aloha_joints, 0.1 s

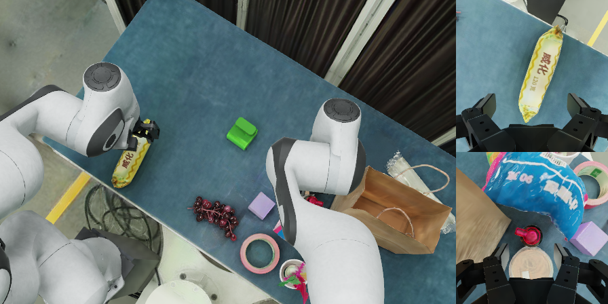R joints -3 16 24 -120 -13 116 124, 473 -99 151, -26 -19 -95, -63 77 2, 55. L joints -6 -21 26 -163 11 137 114, 313 344 149, -9 -5 -99, -49 87 0, 85. Camera 202 -32 1377, 18 13 -98, 59 -81 0
[-0.103, -0.368, 0.446, -2.846, 0.196, 2.396, 1.998, 1.00, -0.052, 0.286, 0.415, -2.089, -0.218, 2.021, 2.162, 0.65]

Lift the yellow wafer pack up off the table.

[-0.130, -0.256, 0.487, -2.848, 0.211, 2.484, 2.140, 1.00, -0.034, 0.324, 0.404, -2.061, -0.247, 2.007, 2.215, 0.65]
